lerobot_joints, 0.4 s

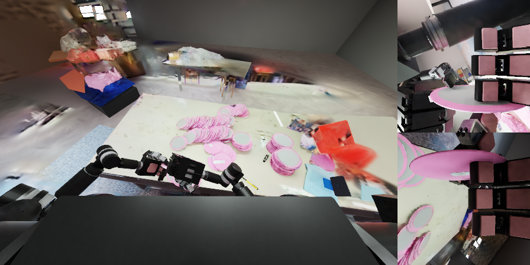R joints 113 -103 -117 -57 -51 -65 32, 359 149 306, -36 88 -31, 78 47 43, 3, tips -18 94 159, -32 92 123, -37 113 101, -34 133 78. L joints 50 53 133 95 -64 -74 81, 398 184 242, 58 -82 1, 48 35 81, 3, tips -17 -100 155, -31 -100 123, -39 -119 100, -37 -136 73. Torso joints 17. Base. Camera 108 -2 932, 65 0 -76, 0 -100 0
{"right_j1.pos": 113.1, "right_j2.pos": -102.9, "right_j3.pos": -116.7, "right_j4.pos": -57.5, "right_j5.pos": -51.0, "right_j6.pos": -64.7, "right_j7.pos": 31.6, "right_grip.pos": 2, "right_thumb_x.pos": -18.5, "right_thumb_y.pos": 93.8, "right_thumb_z.pos": 159.2, "right_index_x.pos": -31.9, "right_index_y.pos": 92.0, "right_index_z.pos": 123.1, "right_middle_x.pos": -37.0, "right_middle_y.pos": 112.8, "right_middle_z.pos": 101.1, "right_ring_x.pos": -33.7, "right_ring_y.pos": 133.4, "right_ring_z.pos": 78.2, "left_j1.pos": 49.7, "left_j2.pos": 52.9, "left_j3.pos": 133.2, "left_j4.pos": 95.4, "left_j5.pos": -64.2, "left_j6.pos": -73.6, "left_j7.pos": 81.0, "left_grip.pos": 2, "left_thumb_x.pos": -16.8, "left_thumb_y.pos": -100.5, "left_thumb_z.pos": 155.1, "left_index_x.pos": -30.6, "left_index_y.pos": -100.3, "left_index_z.pos": 122.8, "left_middle_x.pos": -39.3, "left_middle_y.pos": -119.2, "left_middle_z.pos": 99.6, "left_ring_x.pos": -37.2, "left_ring_y.pos": -135.8, "left_ring_z.pos": 73.4, "t1.pos": 17.0, "forward.pos": 0.0, "left.pos": 0.0, "turn_left.pos": 0.0}

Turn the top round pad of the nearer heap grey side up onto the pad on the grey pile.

{"right_j1.pos": 113.6, "right_j2.pos": -102.5, "right_j3.pos": -118.1, "right_j4.pos": -56.7, "right_j5.pos": -48.2, "right_j6.pos": -64.2, "right_j7.pos": 30.8, "right_grip.pos": 2, "right_thumb_x.pos": -18.6, "right_thumb_y.pos": 93.8, "right_thumb_z.pos": 159.3, "right_index_x.pos": -31.3, "right_index_y.pos": 91.3, "right_index_z.pos": 122.5, "right_middle_x.pos": -37.0, "right_middle_y.pos": 112.7, "right_middle_z.pos": 101.0, "right_ring_x.pos": -33.7, "right_ring_y.pos": 133.3, "right_ring_z.pos": 78.1, "left_j1.pos": 49.2, "left_j2.pos": 53.1, "left_j3.pos": 133.3, "left_j4.pos": 95.4, "left_j5.pos": -64.3, "left_j6.pos": -74.2, "left_j7.pos": 80.7, "left_grip.pos": 1, "left_thumb_x.pos": -17.3, "left_thumb_y.pos": -100.4, "left_thumb_z.pos": 155.0, "left_index_x.pos": -30.4, "left_index_y.pos": -100.1, "left_index_z.pos": 122.7, "left_middle_x.pos": -39.4, "left_middle_y.pos": -119.1, "left_middle_z.pos": 99.6, "left_ring_x.pos": -37.2, "left_ring_y.pos": -135.8, "left_ring_z.pos": 73.3, "t1.pos": 16.9, "forward.pos": 0.0, "left.pos": 0.0, "turn_left.pos": -0.2}
